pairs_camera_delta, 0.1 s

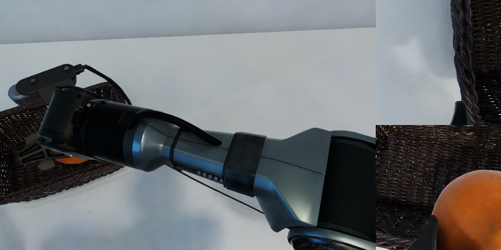R -185 23 526, -32 12 94, 85 -40 34, 82. L -367 81 513, 23 23 95, 93 -35 -14, 60. Camera 611, -4 -51 -86

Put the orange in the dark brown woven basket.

R: position x=-13 y=-10 z=-2 rotation rx=+1.7 ry=-0.4 rz=+2.0 grip=-27 | L: position x=-15 y=-12 z=+1 rotation rx=+1.9 ry=-1.8 rz=-4.2 grip=+1
